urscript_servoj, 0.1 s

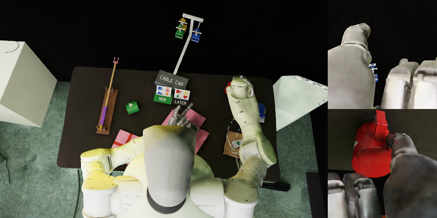R joints 53 -30 49 56 -129 34 -26, 594 -347 63, 1 1 -100, -82 57 -1, 56, tips -38 -64 203, -35 -130 203, -16 -76 100, 4 -80 92, 22 -87 79. L joints 38 -25 10 89 27 17 24, 417 -73 209, 51 -32 80, 37 -76 -54, 70, tips -44 66 199, -43 149 198, -12 79 98, 5 80 91, 25 86 80. Camera 5 4 1310, 34 2 -94, 4 -100 -1
servoj([0.9192, -0.5250, 0.8638, 0.9720, -2.2523, 0.5924, -0.4570]) # right
rq_move(106) # right
set_thumb([-0.038, -0.064, 0.203]) # right
set_index([-0.035, -0.130, 0.203]) # right
set_middle([-0.016, -0.076, 0.100]) # right
set_ring([0.004, -0.080, 0.092]) # right
set_little([0.022, -0.087, 0.079]) # right
servoj([0.6583, -0.4385, 0.1736, 1.5449, 0.4769, 0.2983, 0.4124]) # left
rq_move(67) # left
set_thumb([-0.044, 0.066, 0.199]) # left
set_index([-0.043, 0.149, 0.198]) # left
set_middle([-0.012, 0.079, 0.098]) # left
set_ring([0.005, 0.080, 0.091]) # left
set_little([0.025, 0.086, 0.080]) # left

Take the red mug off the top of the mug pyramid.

servoj([0.9199, -0.5219, 0.8599, 0.9617, -2.2559, 0.5847, -0.4501]) # right
rq_move(220) # right
set_index([-0.035, -0.129, 0.203]) # right
set_middle([-0.015, -0.076, 0.100]) # right
rq_move(61) # left
set_index([-0.042, 0.148, 0.198]) # left
